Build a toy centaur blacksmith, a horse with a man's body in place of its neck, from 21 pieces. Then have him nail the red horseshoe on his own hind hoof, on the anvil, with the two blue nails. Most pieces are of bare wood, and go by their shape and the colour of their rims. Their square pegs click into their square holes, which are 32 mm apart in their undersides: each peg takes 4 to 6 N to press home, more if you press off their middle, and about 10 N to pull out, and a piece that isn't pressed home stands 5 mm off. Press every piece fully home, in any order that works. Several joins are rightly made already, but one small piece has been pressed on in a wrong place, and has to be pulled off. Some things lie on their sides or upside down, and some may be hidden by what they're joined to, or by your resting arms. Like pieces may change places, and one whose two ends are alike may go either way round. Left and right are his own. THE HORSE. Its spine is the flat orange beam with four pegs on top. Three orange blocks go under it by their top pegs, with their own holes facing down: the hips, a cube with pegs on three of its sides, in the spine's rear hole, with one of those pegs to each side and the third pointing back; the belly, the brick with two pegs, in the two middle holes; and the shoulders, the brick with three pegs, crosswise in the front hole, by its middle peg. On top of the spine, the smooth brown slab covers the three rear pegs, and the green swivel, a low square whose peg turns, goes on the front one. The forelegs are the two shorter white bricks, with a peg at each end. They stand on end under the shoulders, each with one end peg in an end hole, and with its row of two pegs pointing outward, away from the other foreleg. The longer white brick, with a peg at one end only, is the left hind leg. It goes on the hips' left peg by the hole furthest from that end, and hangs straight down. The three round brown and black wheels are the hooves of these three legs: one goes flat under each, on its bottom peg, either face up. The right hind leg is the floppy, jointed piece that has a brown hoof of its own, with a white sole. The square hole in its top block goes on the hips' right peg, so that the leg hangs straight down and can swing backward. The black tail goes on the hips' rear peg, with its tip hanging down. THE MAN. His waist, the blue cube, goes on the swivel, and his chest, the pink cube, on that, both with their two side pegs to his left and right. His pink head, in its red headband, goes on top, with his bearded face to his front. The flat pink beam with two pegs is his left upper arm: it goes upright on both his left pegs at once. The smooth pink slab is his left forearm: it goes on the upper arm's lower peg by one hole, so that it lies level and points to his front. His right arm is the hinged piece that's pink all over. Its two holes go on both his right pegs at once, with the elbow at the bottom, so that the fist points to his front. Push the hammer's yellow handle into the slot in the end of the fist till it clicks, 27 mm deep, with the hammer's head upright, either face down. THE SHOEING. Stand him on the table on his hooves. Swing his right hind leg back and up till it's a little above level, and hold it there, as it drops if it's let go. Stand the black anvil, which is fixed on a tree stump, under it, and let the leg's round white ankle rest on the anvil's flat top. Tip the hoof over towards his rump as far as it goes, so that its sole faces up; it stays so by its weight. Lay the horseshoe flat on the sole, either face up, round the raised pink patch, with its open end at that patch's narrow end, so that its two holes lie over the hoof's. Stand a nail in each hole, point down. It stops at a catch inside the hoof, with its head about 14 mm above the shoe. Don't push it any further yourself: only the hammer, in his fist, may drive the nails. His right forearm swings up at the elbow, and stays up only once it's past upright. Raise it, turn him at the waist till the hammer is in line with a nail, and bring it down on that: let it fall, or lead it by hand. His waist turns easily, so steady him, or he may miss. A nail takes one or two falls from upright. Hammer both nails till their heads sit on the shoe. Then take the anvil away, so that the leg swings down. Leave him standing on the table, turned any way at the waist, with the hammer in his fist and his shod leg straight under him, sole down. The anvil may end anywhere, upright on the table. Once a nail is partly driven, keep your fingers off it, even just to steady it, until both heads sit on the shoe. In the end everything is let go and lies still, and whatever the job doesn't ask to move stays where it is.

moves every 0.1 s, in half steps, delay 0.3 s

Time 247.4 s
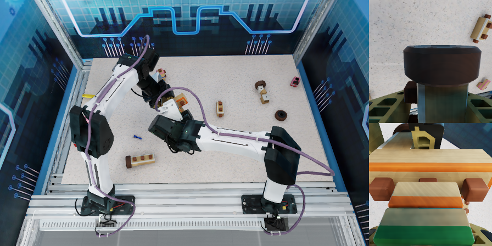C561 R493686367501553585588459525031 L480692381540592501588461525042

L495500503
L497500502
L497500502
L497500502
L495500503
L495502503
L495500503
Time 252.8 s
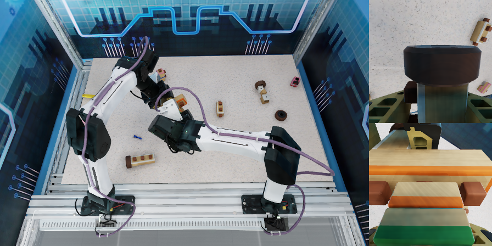C561 R493686367501552585587458525031 L479692381539592506588461525042

L506496491
L505496490
L505496490
L505496490
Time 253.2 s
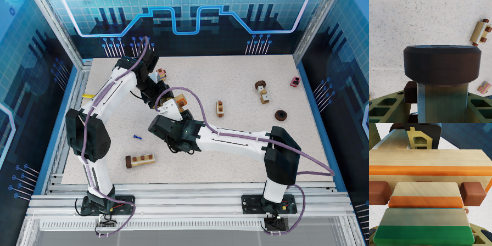C561 R493686367501552585587458525031 L479692381539592507589461525042

L505496490
L507496488
L506496491
R502506496498500497490 L504492500502500499490
R503512491496498493490 L502490511505498497490
R506520487494496490490 L500486519509496496490
R510524486491496487490 L497484525512494497490
R509526485490496485490 L497486525511494498490
R509526485490496485490 L500484526511494498490
R509526485491496487490 L505484526509494496490
R509526485491496487490 L505484526509496496490
R509526485491496487490 L503482527509496496490
R509526485491496487490 L503482527509496496490
R509526485491496487490 L503482527509496496490
R511526488491496487490 L506482520509496496490
R511526491491498487490 L505482516507498496490
R508522495494498490490 L505482511504498495490
R508520497495498492490 L506480506503500493490
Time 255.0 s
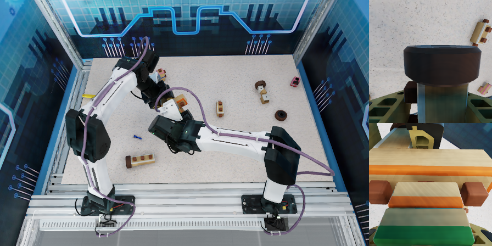C561 R493686366501553585587457525031 L479691381538592507589461525042

R506520498493498493490 L504480507503500493490
R506518498494498494490 L504482507503500493490
R504516500494498494490 L504480507503500493490
R504516500494498494490 L504480507503500493490
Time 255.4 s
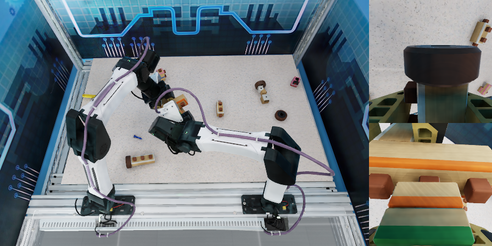C561 R494687366502554584586456526031 L480691381538592507589461525042

R504516500494498494490 L504480507503500493490
R504516500494498494490 L505480508503500493490
R504516500494498494490 L505480508503500493490
R503516498494498494490 L504484507504500495490
R503516498494498494490 L503488505
R502514499497500495490 L503490505
R502512499 L502490503
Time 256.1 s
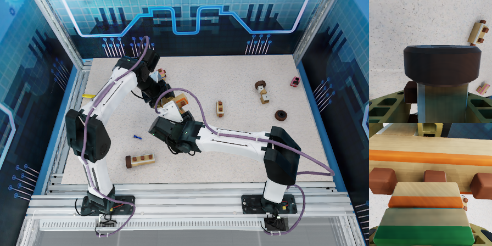C561 R494688366502554584586456526031 L480690381539592508588460525042

R502512499 L502490503
R502510499 L504490502
R503510501 L504490502
R503508501 L504490502
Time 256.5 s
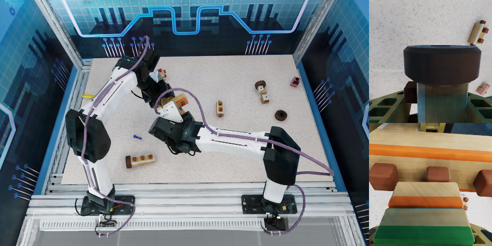C561 R494688365502555584585455527031 L480690381539592508588460525042

R503508501 L504490502
R503508501 L504490502
R503508501 L504490502
R501508502 L503490501
R500508500 L503490501
R500508500 L503492501
R500508500 L503492501
R501508502 L501492502
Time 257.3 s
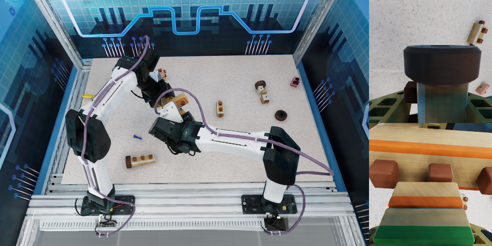C561 R494688365503555584585455527031 L480690381539592509588460525042

R501508502 L501494502
R500506500 L502494499
R500506500 L502496499
R500506500 L502496499
R500504500 L500498504
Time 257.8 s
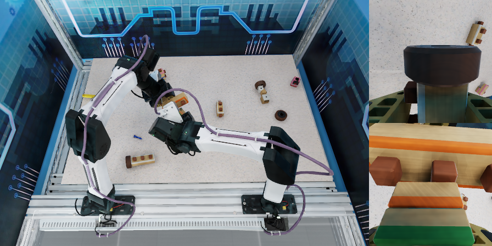C561 R494689365503555584585454527031 L480690382539592509588460524042

L499502510
R500502500 L498504515
L497508518500500500490
R498498501 L496516519
R497496502 L494526516496500505490
R497492502 L493532514494500506490
R496488500 L490536511493500507490
R496488500 L490538511493500507490
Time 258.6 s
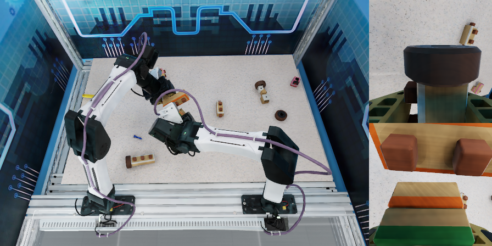C561 R495690365504555583584453527031 L482686383542590511587457523042

R497488502 L489538512493500507490
R497488502 L489538512493500507490
R497488502 L489538512493500507490
R496488500 L489538512493500507490
R497488502 L489538512493498507490
R497488502 L489538512493498507490
R497488502 L489538512494498509490
R496488500 L489538512494498509490
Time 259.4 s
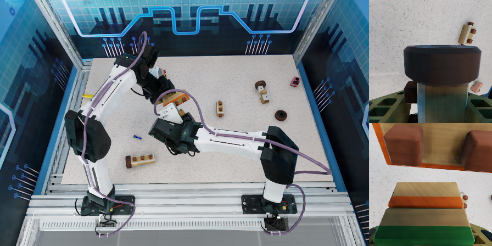C561 R495690365504556583584452527031 L482686383542590511587456522042

R496488500 L489538512494498509490
R496488500 L489538512493498507490
R497488502 L489538512494498509490
R497488502 L489534512495498508490
R497488502 L488526510497498507490
R497488502 L488524510497498507490
R497488502 L488524510497498507490
R497488502 L488524510497498507490
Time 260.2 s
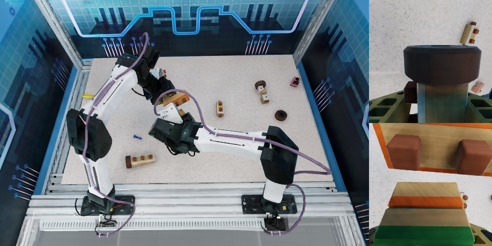C561 R495690365504556583584452528031 L482688383542590510587457523042

R496488500 L488524510497498507490
R497488502 L488524510497498507490
R497488502 L488522510497498507490
R497486502 L488516508
R497488502 L492510505
R497486502 L493504504
R497488502 L493504504
R497488502 L493504504
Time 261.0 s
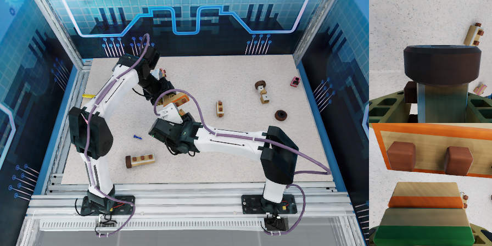C561 R495690365504556583584452528031 L481690384541591508588459524042

R497486502 L493504504
R497488502 L492504503
R497488502 L494502502
R497486502 L497502502
R497486502
R497488502
R495480503504500507490
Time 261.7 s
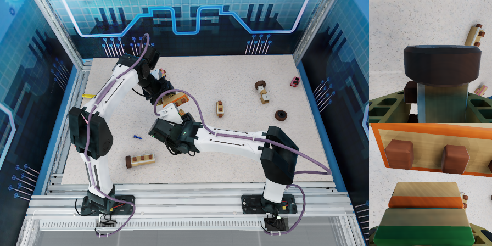C561 R495690365504556583584452528031 L481690384540591509588459524042

R493474504505500511490
R493474504505500511490
R493476504505500511490
R493476504505500511490
R493476504505500511490
R495482503504500507490
R495488503503500505490
R497488502
R497488502503500505490
R497488502503500505490
R497488502503500505490
R497488502503500505490
R497488502503500505490
R497488502
R498490501
R498490501
R500490500
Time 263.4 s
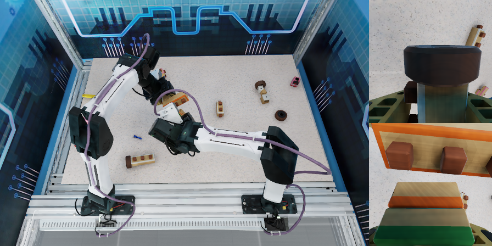C561 R494690365504556583584453528031 L481691385539592509588460524042

R500490500
R500490500
R501490502
R501490502
R500490500
R500490500
R500490500
R501490502
R501490502
R500490500
R500490500
R500492500
R501490502
R501490502
R501492502
R500490500
R500490500 L500512493497500495490
R500492500 L501522487492500491490
R501492502 L503530482488500489490
R501492502 L509524485491502487490
R501490502 L514514489495502484490
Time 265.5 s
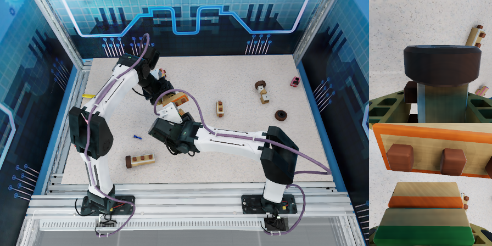C561 R494690365503555583584453528031 L480691385539592508588460525042

R500492500 L517510489496502483490
R500492500 L516510488496502483490
R500492500 L513510487495502484490
R501492502 L514504489497502485490
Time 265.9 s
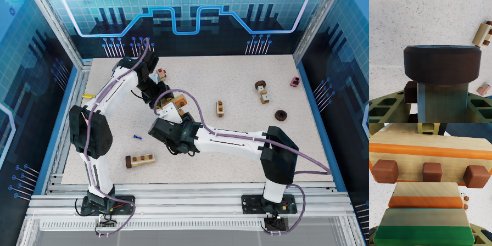C561 R494690365503555583584453528031 L479696382540591503588460528042

R501492502 L514498489499502487490
R500492500 L513496487500502488490
R500492500 L511494488501502490490
R500492500 L511494488501502490490
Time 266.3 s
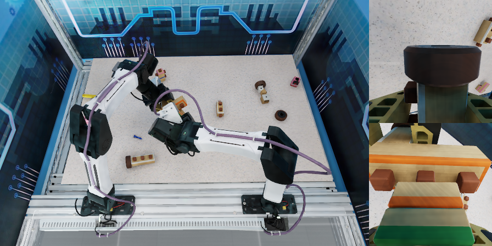C561 R494690365503555583584453528031 L480698381543590500586459529042

R501492502 L512492490501502490490
R501492502 L511492488502502492490
R501492502 L512492490502502492490
R500492500 L511492488502502492490
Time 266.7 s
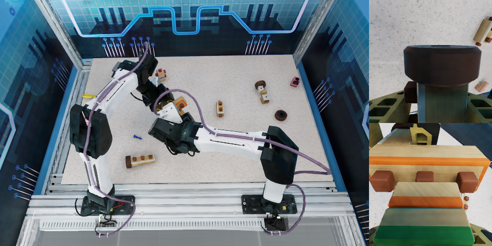C561 R494690365503555583584453528031 L480699381544590500586458529042

R500492500 L511492488502502492490
R500490500 L511492488502502492490
R501492502 L511492488502502492490
R501492502 L512492490502502492490
R501490502 L510492489502502492490
R500490500 L508490490501500494490
R500490500 L506490491
R501490502 L506490491
R501490502 L506490491
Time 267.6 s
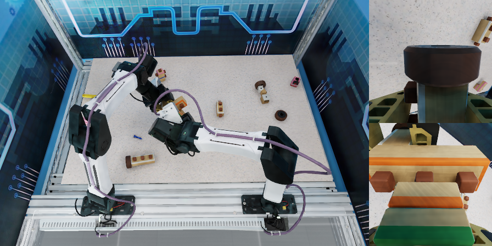C561 R494690365503556583584453528031 L480699381546589501585456529042

R501490502 L506490491
R500490500 L506490491
R501490502 L505490492
R501490502 L505490492
R501490502 L505490492
R500490500 L505490492
R501490502 L505490492
R501490502 L504492495
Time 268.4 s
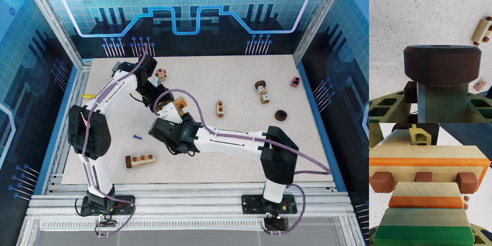C561 R494690365503556583584453528031 L480699381546589501585456529042

R501492502 L505492497
R500494500 L504496500
R501494502
R501494502
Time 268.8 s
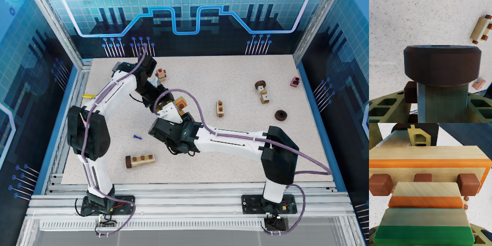C561 R494690365503555583584454528031 L480698380547588501585455529042

R501494502 L504498500
R501494502 L506496498503502501490
R501494502 L507496496
R501494502 L505496497
R500494500 L503496498
R500494500
R501496502
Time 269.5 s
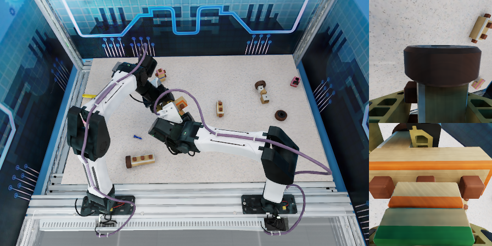C561 R494690365503555583584454528031 L481697380547588501584455528042

R501496502
R501496502
R500496500
R500496500
R501496502
R501496502
R501496502
R500496500
R501496502
R501496502
R501496502
R500496500
R500496500
R501496502
R501496502
R501496502
R501496502
R501496502
R501496502
R500496500
R500496500
R500496500
R501496502 L500500496
R501496502 L501498490501498502490
R501496502 L502496485
R500496500 L503494479
R500496500 L503496482
R500496500 L502500485
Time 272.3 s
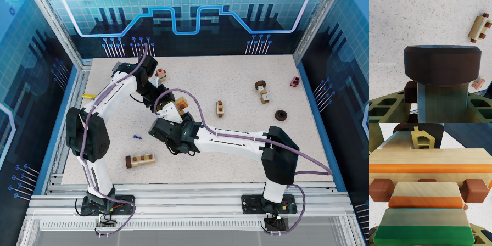C561 R494690365503555583584454528031 L481697380547588503585455528042

L501502483493502500490
L501502483493502500490
L501502483493502500490
L501502483493502500490
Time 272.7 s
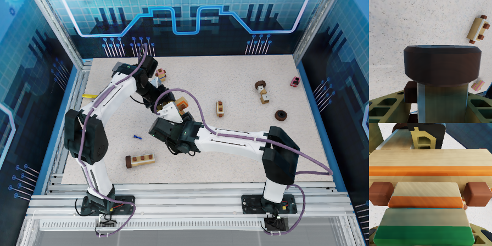C561 R494689365503555583584454528031 L481696379546589505585454528042

L501502483493502500490
L501502483493502500490
L502502485493502500490
L502502485494502499490
L501502487
L501502487
L501502487
L501502487
L501502487
L501502487496504500490
L502502489496504500490
L502502489496504500490
R502508496498498497490 L502496499499502498490
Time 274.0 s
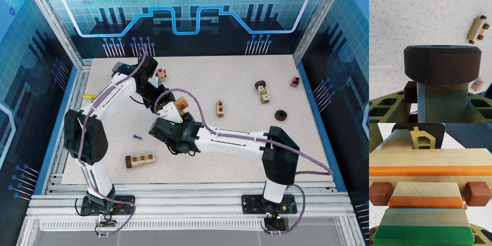C561 R494689365503555583584454528031 L481696379546589505584454528042

R505516490493496493490 L499492510503500498490
R507524486491496489490 L497488518508498497490
R510530482489494486490 L497486525509496496490
R510534479488494484490 L497484528512496497490
R510532479488494484490 L495486525509496496490
R511532481488494484490 L493488526509496496490
R511532481488494484490 L495488525509496496490
R509532480486494485490 L495488525509496496490
R509532480486494485490 L495488525509496496490
R509532480487494487490 L493488526509496496490
R510532482487494487490 L496486519509496496490
R509534485487494487490 L500486512507500496490
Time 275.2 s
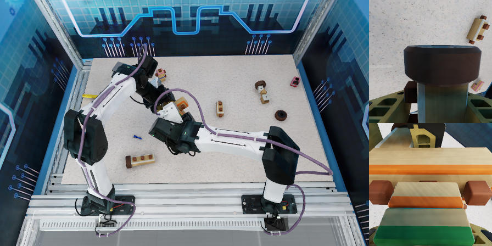C561 R495689365503555583584453528031 L481696379546589505584454528042

R510534486487496487490 L503486505504500495490
R510534486487496487490 L502484503504500495490
R510534486487496487490 L500486504504500495490
R510534486487496487490 L500486504504500495490
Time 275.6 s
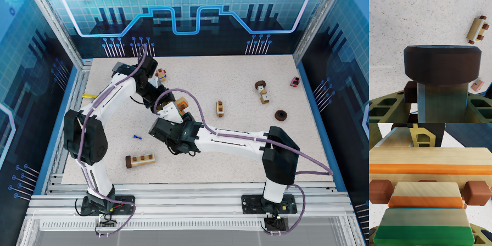C561 R495689365504555583584453528031 L481696379546588506584454528042

R510534486487496487490 L500484504504500495490
R510534486487496487490 L500484504504500495490
R509532487488496489490 L502484506504500495490
R510532489490496488490 L502484506504500495490
R510532489490496488490 L502482506504500495490
R510530489490496488490 L500482507504500495490
R510530489490496488490 L500482507504500495490
R510530489490496488490 L500482507504500495490
R510530489490496488490 L500482507504500495490
R510530489490496488490 L500482507504500495490
R510530489491496489490 L502484506504500495490
R508530490491496489490 L503484505504500495490
R508530490491496489490 L505484504504502495490
R508530490489496490490 L505484504504502495490
R508530490489496490490 L505484504504502495490
R508530490489498490490 L505484504504502495490
R502518492494498494490 L503490505503500498490
R496506493497498499490 L502496506
R491496497500498504490 L498504508504500502490
R486484500503498508490 L497510509503500505490
R481476500506498513490 L495516510502500506490
R478468502508498516490 L493520512503498508490
R475462502509498518490 L493522512503498508490
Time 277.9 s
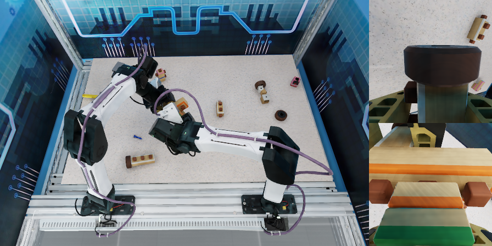C561 R495690365503556583583453529031 L481696379546588505585454527042

R478464502508500516490 L495524510503498508490
R478464502508500516490 L496526512501498509490
R478464502508498516490 L494526513503498508490
R478464502510498515490 L494526513503498508490
R478464502508498516490 L494526513501498509490
R478464502508500516490 L494526513503498508490
R477466505508500516490 L495526508500498507490
R478466507508500516490 L497524502498500508490
R479466509510500515490 L500524496497502507490
R479468509510500515490 L500522493496502505490
R479468509508500516490 L500522493496502505490
R479468509508500516490 L498524494496502505490
R479468509510500515490 L497524495495500508490
R479468509510500515490 L497524495495500508490
R479468509508500516490 L497524495495500508490
R479468509508500516490 L497524495495500508490
